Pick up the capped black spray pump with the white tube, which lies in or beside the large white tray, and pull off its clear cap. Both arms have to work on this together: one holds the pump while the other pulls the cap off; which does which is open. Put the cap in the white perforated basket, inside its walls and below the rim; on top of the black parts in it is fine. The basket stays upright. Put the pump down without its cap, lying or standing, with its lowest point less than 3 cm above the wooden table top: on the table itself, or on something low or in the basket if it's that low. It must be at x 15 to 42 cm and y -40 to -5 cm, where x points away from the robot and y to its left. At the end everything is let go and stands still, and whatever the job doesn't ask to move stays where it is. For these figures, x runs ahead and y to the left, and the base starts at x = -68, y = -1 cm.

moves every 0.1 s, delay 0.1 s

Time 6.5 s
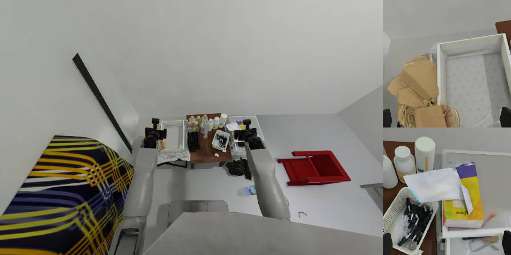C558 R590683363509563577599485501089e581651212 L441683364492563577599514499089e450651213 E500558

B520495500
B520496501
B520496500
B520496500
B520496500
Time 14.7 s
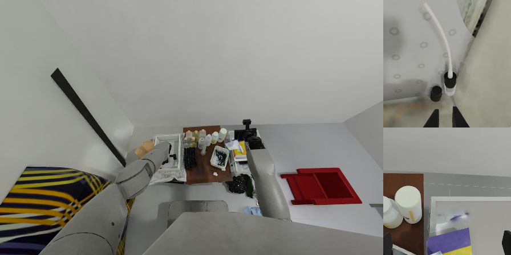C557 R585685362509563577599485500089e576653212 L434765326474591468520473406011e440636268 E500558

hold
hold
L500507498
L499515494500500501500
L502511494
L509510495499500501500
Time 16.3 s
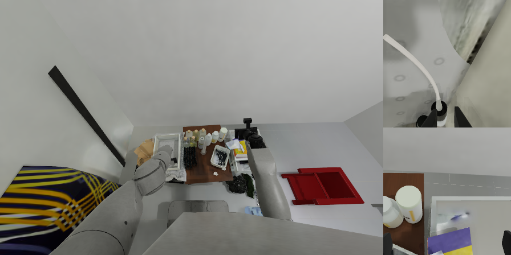C557 R589678361509563577599485501089e581650211 L438768318472590467523472407014e460633268 E500558

L500503501
L500503501
L500503501
L500502501
R500502500 L500502500
R501502499 L500502500
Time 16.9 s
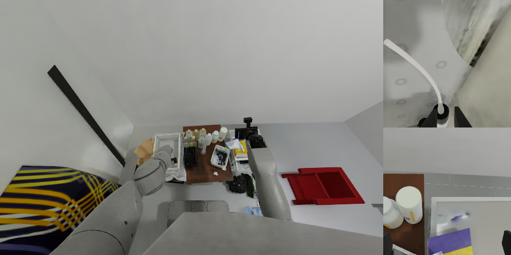C557 R588677362509563577599485501089e581650211 L438767318472590467523473406014e460633268 E500558

R500502499 L499502500
R500502500 L498501500
R500503500
R500503499 L503502502e496503499
R500503500 L504502502e492504497
R500503500 L501502500e490504497
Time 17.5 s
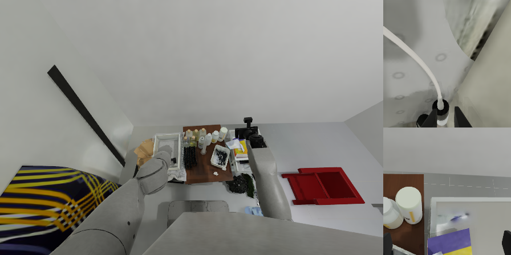C557 R589676362509563577599485501089e581650211 L437767317471590467522473406014e462633269 E500558

R500502500 L497502500e491502499
R500502500 L496501502e492501501
R500503500 L497500504e494500503
R500502500 L498499505
R500502500 L499500504
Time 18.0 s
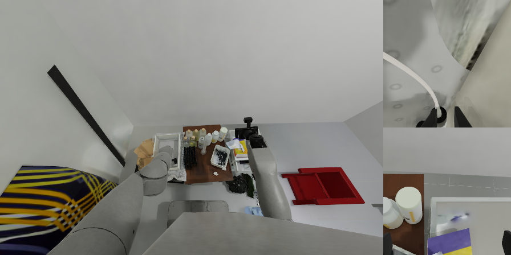C557 R589676362509563577599485501089e581650211 L439768317471590467521473406014e460634267 E500558

R500502500 L497501502e499500503
R500502500 L497502501
R500502500 L499502500
R500502500 L498502500
R500503500 L498502500
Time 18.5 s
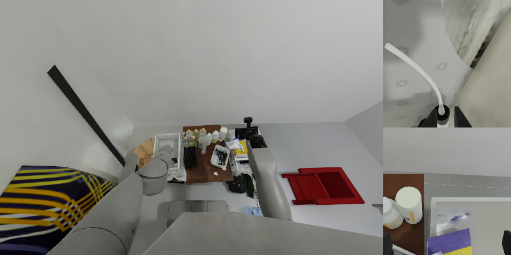C557 R589676362509563577599485501089e581650211 L437767318471590467523473406014e460633268 E500558

R500503500 L502503500
R500502500 L502503499
L501502500
R500502500 L498502500
R500503500 L500502500e497500502
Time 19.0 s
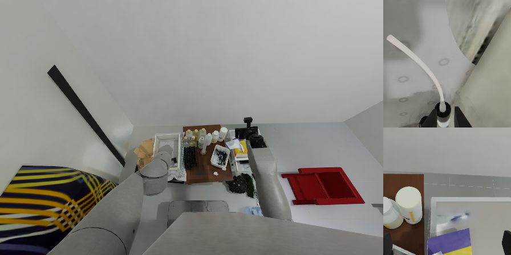C557 R589676362509563577599485501089e581650211 L437767318471590467522473406014e460633268 E500558

R500502500 L501502499
L501502500e498500503
R500502500 L501503500e495500503
R500503500 L502502500e495499504
R500502500
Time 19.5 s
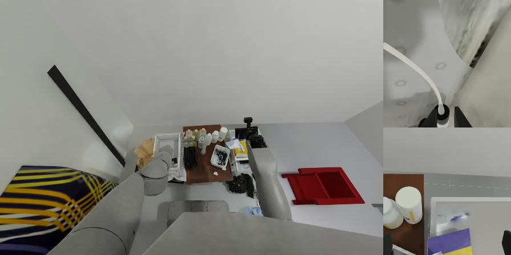C557 R589676362509563577599485501089e581650211 L440767318472590468522473406014e460633267 E500558

L494502499e497500502
R500502500 L501503500e494500503
R500503500 L501502500e496499504
R500502500 L498501501
L497502500e497500503
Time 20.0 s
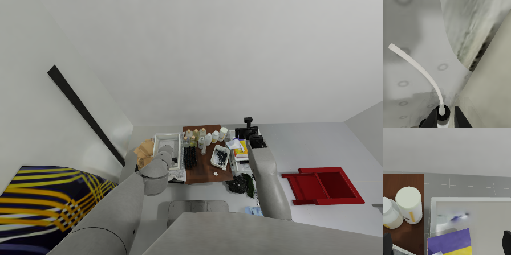C557 R589676362509563577599485501089e581650211 L438767318472590468523473406014e460633268 E500558

R500502500 L502503500e494500503
R500503500 L502503499
R500502500 L499502500
R500502500 L498502500e498500502
R500502500 L501502500
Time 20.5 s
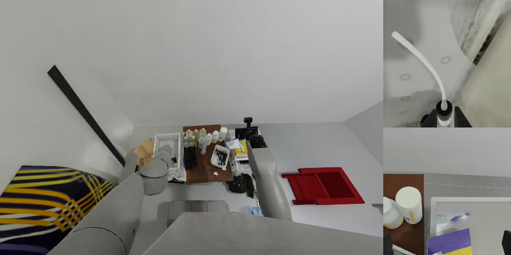C557 R589676362509563577599485501089e581650211 L437767318471590468522473406014e460633268 E500558

R500502500 L501502500
R500503500 L502502500e496499503
R500503500 L502503500e494499503
L501503499
L494502498
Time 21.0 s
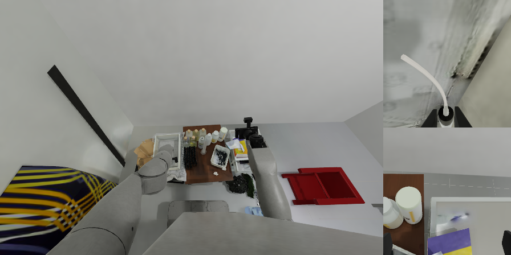C557 R589676362509563577599485501089e581650211 L440767319472591468521473406014e460633268 E500558

L496502498
Le503501502
L500501502e503500502
L501502501
L500502498
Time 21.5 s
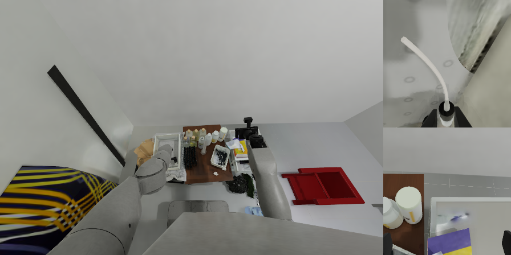C557 R589676362509563577599485501089e581650211 L438767319472590468522473406014e460633269 E500558

L499502499
L499501502
L499500503
hold
hold
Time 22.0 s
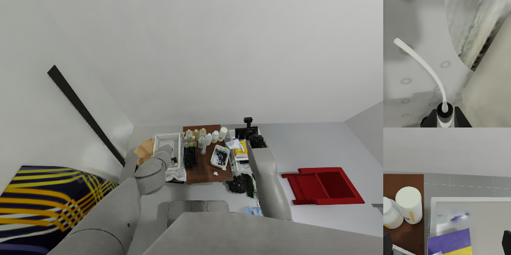C557 R589676362509563577599485501089e581650211 L438767319472590468522473406014e459633268 E500558

hold
hold
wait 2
L498503499
L497504498499500501500
L496504497
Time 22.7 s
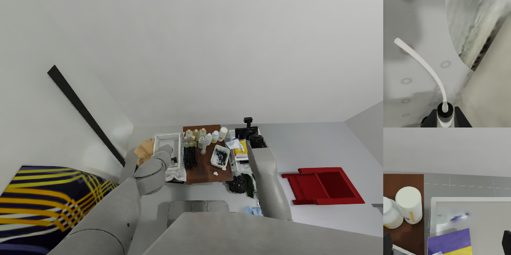C557 R589676362509563577599485501089e581650211 L438767318472590468522473406014e459633268 E500558

L496505499
L496505499
L495505498
L497506498
L499506498
